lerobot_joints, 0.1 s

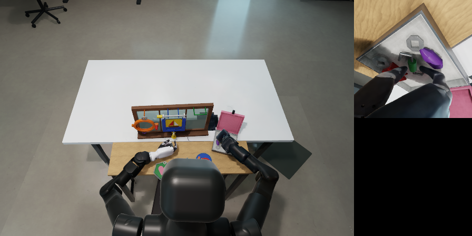R joints -55 -40 60 12 -54 4 45, 537 -255 15, 14 -43 -89, 78 60 -17, 21, tips 1 92 167, 1 135 181, -12 97 120, -32 101 120, -51 103 118. L joints -34 33 -41 11 136 2 37, 510 80 65, 97 -20 -13, -20 -98 0, 30, tips -13 109 156, -14 162 161, 5 116 106, 20 117 104, 41 119 104. Camera -81 41 1200, 56 1 -83, 3 -100 1
{"right_j1.pos": -55.0, "right_j2.pos": -40.0, "right_j3.pos": 59.8, "right_j4.pos": 12.1, "right_j5.pos": -54.3, "right_j6.pos": 4.5, "right_j7.pos": 44.6, "right_grip.pos": 24, "right_thumb_x.pos": 1.4, "right_thumb_y.pos": 91.6, "right_thumb_z.pos": 167.2, "right_index_x.pos": 1.2, "right_index_y.pos": 135.3, "right_index_z.pos": 180.9, "right_middle_x.pos": -12.0, "right_middle_y.pos": 96.7, "right_middle_z.pos": 120.1, "right_ring_x.pos": -32.1, "right_ring_y.pos": 100.8, "right_ring_z.pos": 119.7, "right_little_x.pos": -50.6, "right_little_y.pos": 103.1, "right_little_z.pos": 118.4, "left_j1.pos": -34.3, "left_j2.pos": 33.0, "left_j3.pos": -41.2, "left_j4.pos": 11.2, "left_j5.pos": 135.5, "left_j6.pos": 2.1, "left_j7.pos": 37.5, "left_grip.pos": 34, "left_thumb_x.pos": -13.3, "left_thumb_y.pos": 108.7, "left_thumb_z.pos": 155.9, "left_index_x.pos": -13.8, "left_index_y.pos": 161.8, "left_index_z.pos": 161.3, "left_middle_x.pos": 4.8, "left_middle_y.pos": 115.9, "left_middle_z.pos": 106.4, "left_ring_x.pos": 20.2, "left_ring_y.pos": 116.6, "left_ring_z.pos": 103.6, "left_little_x.pos": 41.1, "left_little_y.pos": 119.2, "left_little_z.pos": 104.4}

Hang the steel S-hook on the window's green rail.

{"right_j1.pos": -54.8, "right_j2.pos": -39.9, "right_j3.pos": 60.0, "right_j4.pos": 12.2, "right_j5.pos": -54.2, "right_j6.pos": 4.2, "right_j7.pos": 44.2, "right_grip.pos": 31, "right_thumb_x.pos": 1.4, "right_thumb_y.pos": 91.8, "right_thumb_z.pos": 167.1, "right_index_x.pos": 1.2, "right_index_y.pos": 134.9, "right_index_z.pos": 180.8, "right_middle_x.pos": -12.0, "right_middle_y.pos": 96.7, "right_middle_z.pos": 120.1, "right_ring_x.pos": -32.1, "right_ring_y.pos": 100.8, "right_ring_z.pos": 119.7, "right_little_x.pos": -50.6, "right_little_y.pos": 103.1, "right_little_z.pos": 118.4, "left_j1.pos": -34.3, "left_j2.pos": 33.0, "left_j3.pos": -41.2, "left_j4.pos": 11.2, "left_j5.pos": 135.5, "left_j6.pos": 2.1, "left_j7.pos": 37.5, "left_grip.pos": 40, "left_thumb_x.pos": -13.3, "left_thumb_y.pos": 109.0, "left_thumb_z.pos": 155.8, "left_index_x.pos": -13.7, "left_index_y.pos": 161.2, "left_index_z.pos": 161.3, "left_middle_x.pos": 4.7, "left_middle_y.pos": 115.9, "left_middle_z.pos": 106.2, "left_ring_x.pos": 20.2, "left_ring_y.pos": 116.6, "left_ring_z.pos": 103.6, "left_little_x.pos": 41.1, "left_little_y.pos": 119.2, "left_little_z.pos": 104.4}
